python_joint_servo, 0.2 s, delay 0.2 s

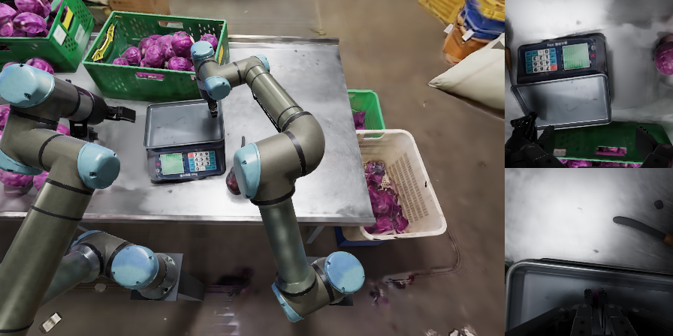R joints 115 -50 60 -101 -90 -79, 629 140 148, 0 0 -100, -97 -25 0, 9. L joints 72 -127 111 -103 -83 -15, 373 359 423, 48 -2 -87, 2 100 -1, 88. Camera -118 -44 1032, 48 1 -87, 3 -100 0
right.servo_j([2.008, -0.870, 1.052, -1.764, -1.572, -1.376])
right.gripper.move(0.009)
left.servo_j([1.256, -2.213, 1.940, -1.799, -1.447, -0.256])
left.gripper.move(0.088)

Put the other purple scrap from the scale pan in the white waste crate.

right.servo_j([2.009, -0.880, 1.005, -1.711, -1.572, -1.374])
right.gripper.move(0.000)
